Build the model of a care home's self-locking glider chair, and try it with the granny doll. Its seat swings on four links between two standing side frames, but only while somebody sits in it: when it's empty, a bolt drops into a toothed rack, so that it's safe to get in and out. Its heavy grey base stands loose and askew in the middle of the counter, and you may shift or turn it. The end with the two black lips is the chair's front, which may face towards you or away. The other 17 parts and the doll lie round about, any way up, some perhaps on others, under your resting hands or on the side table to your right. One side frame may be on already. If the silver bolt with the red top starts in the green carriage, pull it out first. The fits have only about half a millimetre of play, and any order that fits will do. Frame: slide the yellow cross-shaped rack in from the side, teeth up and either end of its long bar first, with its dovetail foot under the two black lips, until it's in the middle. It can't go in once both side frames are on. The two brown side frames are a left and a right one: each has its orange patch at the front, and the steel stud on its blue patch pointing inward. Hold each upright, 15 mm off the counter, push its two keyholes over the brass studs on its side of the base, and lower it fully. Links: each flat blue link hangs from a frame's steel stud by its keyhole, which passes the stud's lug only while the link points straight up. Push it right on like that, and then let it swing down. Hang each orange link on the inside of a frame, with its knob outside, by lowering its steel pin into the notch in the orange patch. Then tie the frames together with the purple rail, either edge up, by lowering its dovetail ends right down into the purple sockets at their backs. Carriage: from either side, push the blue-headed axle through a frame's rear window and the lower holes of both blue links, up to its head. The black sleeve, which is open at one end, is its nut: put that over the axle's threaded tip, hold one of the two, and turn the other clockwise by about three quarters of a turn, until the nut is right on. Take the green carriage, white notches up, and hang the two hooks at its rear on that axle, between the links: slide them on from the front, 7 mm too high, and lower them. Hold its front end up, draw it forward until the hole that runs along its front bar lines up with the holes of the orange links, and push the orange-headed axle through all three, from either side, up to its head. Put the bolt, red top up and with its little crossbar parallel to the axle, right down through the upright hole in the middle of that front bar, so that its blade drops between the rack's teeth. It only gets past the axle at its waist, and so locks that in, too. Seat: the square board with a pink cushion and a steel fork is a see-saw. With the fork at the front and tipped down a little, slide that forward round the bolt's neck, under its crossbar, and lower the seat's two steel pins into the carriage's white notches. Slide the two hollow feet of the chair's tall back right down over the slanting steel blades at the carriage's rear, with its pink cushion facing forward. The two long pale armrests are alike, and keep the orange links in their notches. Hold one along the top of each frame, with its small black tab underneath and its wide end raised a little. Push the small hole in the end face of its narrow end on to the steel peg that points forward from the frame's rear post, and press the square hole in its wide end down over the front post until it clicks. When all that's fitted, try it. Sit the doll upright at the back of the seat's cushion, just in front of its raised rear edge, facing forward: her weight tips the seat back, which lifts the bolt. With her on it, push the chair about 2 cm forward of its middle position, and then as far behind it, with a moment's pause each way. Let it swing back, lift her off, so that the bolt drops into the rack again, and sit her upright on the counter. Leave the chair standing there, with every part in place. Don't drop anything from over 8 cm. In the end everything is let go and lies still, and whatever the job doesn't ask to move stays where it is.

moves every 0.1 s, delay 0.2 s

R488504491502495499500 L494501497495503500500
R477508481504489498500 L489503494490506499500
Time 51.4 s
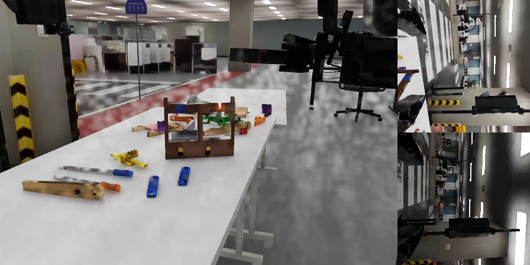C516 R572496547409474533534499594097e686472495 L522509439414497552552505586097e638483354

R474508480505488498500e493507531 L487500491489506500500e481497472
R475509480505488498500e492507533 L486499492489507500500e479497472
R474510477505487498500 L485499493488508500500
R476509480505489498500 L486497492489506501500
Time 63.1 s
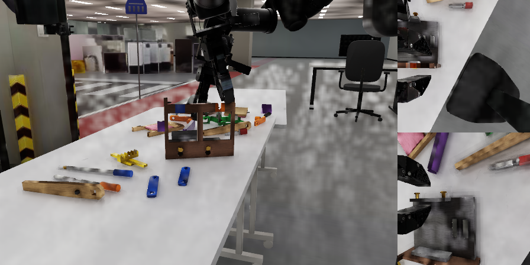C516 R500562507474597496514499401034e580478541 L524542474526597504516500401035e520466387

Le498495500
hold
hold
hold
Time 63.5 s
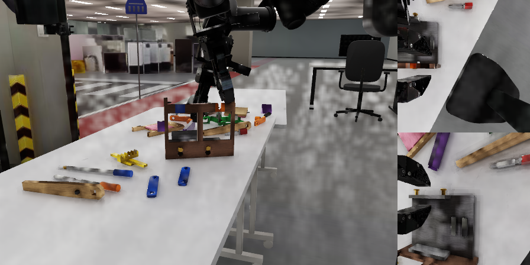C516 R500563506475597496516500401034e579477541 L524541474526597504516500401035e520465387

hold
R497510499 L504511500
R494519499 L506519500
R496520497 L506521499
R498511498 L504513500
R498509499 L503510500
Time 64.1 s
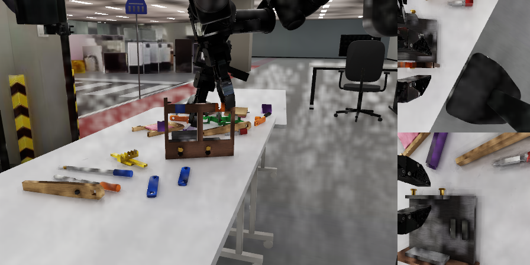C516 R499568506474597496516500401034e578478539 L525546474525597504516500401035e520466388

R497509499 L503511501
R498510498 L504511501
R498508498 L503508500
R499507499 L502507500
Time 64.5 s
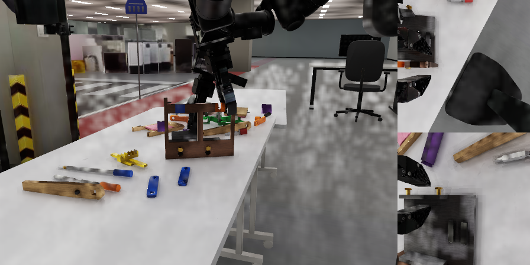C516 R498572506475597496516500401034e577478537 L526550474525597504517500401035e521468388

R498506499 L502508501
R498507499 L503509501
R498506499 L503508501
R500504499500500500467 L502505500500500500466
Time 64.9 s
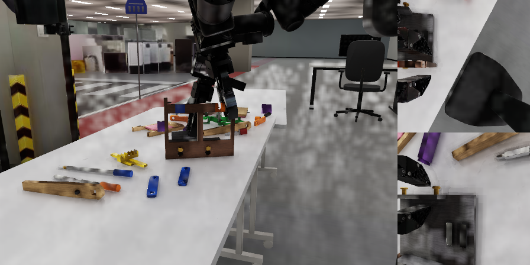C516 R497575505475597496516500401034e576479536 L527553474525597504517500401035e522469389

R500501499500500500467 L501502500500500500466
R500500499500500500477 L501501500500500500476
R500500500500500500493 L501500500500500500491
R501501501500500500493 L501500500500500500491
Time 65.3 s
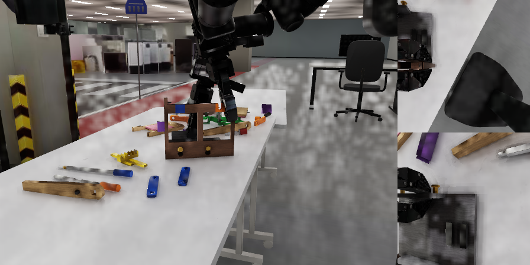C516 R496576505475597496516500401008e575479535 L527555474525597504517500401010e522470389

R501501501500500500493 L501500500500500500491
R500500500
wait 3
R501500500500501500493 L500500498500501500491
R503500499500502500493 L501500496500502500491
R506500497500505500493 L501500492500505500491
R509500495500507500493 L501500488500507500491
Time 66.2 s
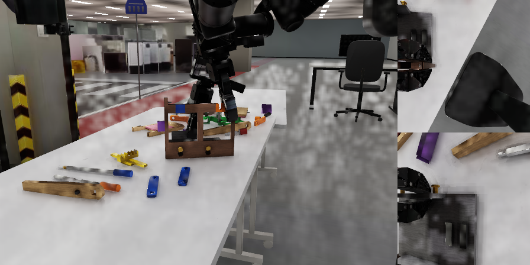C516 R497576505474597496516500401008e576479535 L527555474525597504516500401010e522470389

R512501493499509500493 L502500484500509500491
R514501491499510500493 L502501482499510500491
R516500489499511500493 L502501480499511500491
R518501488499512500493 L502500478499512499491
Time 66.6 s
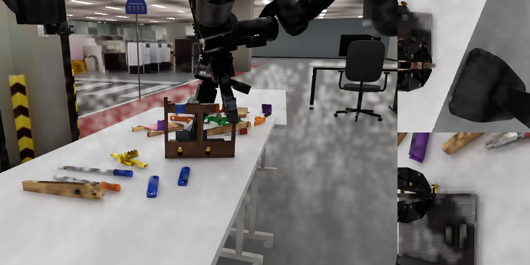C516 R500576503474597500505501400008e580483535 L528555470525597502506501400010e521469386

R518501487499512500493 L501500477499513499491
R517500487499511500493 L500500479499512500491
R511500491499507499493 L500501486499507500491
R510501492499506499493 L500501489499506500491
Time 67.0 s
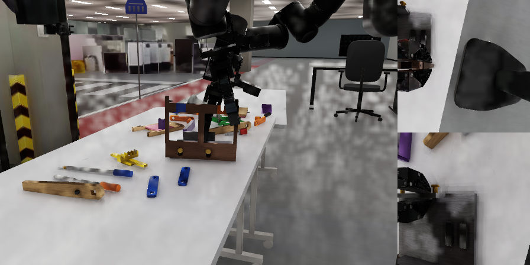C516 R507576500474596504488501401008e588489535 L528554462526597498488501401010e520467383

R510500492499507500493 L500500488499507500491
R510501492499506500493 L499500488499506500491
R507501494499503500493 L499501492499504500491
R506500494499503500493 L499501493499504500491
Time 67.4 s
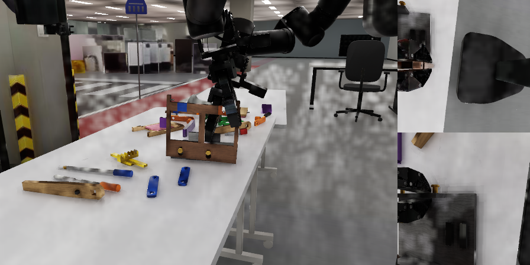C516 R510576497474596507478501402008e592492534 L528554458525597495479501402010e520466381

R507500494499504499493 L499501491500504500491
R508501493499505499493 L499501491500504500491
R506501494499503500493 L499500493499503500491
R505501495499502500493 L499500495499503500491
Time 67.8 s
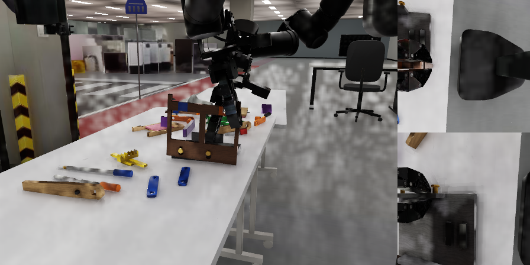C516 R513576496475596508473501404008e595494533 L528555455525597494473501404010e520465381

R505500495500502499493 L499501495
R504500496 L499501496
R502501497 L499500497
R502501497 L499500497
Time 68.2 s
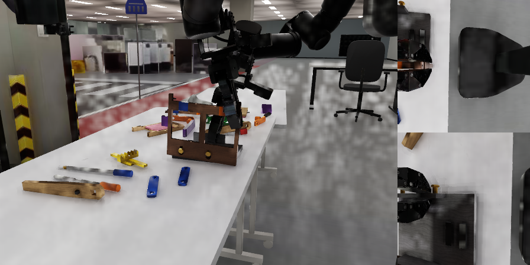C516 R514576495475596509470501405008e596495532 L528555454525597493470501405010e520465380

R502500497 L499500498
R501500497 L499500498
R501500498 L499500498
L499501498
hold
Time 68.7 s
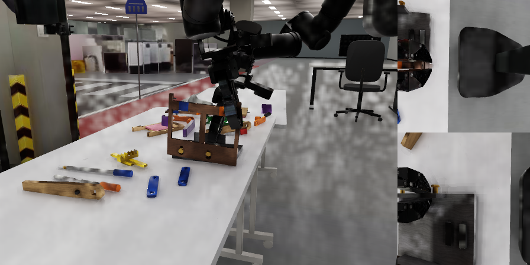C516 R514576495475597509469501405008e596495532 L528555454525597493470501405010e520465380

R501500499499500500525 L499500499500500500525
R500500499499500500525 L499500499500500500525
R500500500500500500521 L499500501500500500520
R499500502501500501508 L499500502500500500508
R499500502 L500499502
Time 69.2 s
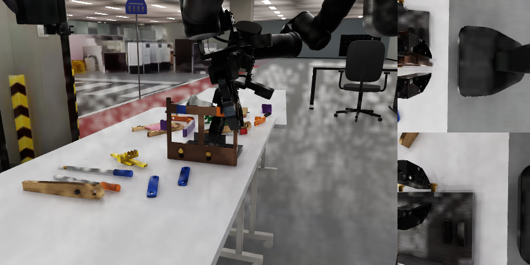C516 R515576494476597508469500405027e596495532 L528555453525597492470500405029e520465380

L501499502
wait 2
R503489499 L497487502
R506477498 L494475502
R507465497 L487464504502501502500
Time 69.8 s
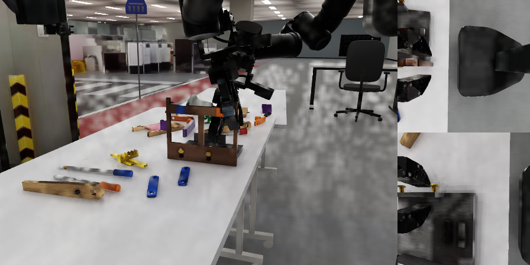C516 R515575494475597509469501405031e597495532 L528554453525596492470500405034e519464380

R508459497 L484458504502502503500
R504474498 L480462504505505508500
R499492500 L477470503509508513500
L475479501509509515500
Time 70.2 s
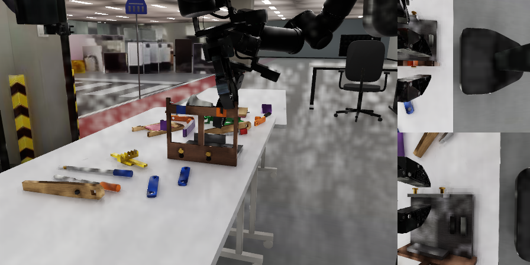C516 R518562493475597508469501405031e599494535 L523540454521597493467501406034e517458378

L473483501509508515500
L470488500509506515500
L467492498509505516500
L467496497509504516500
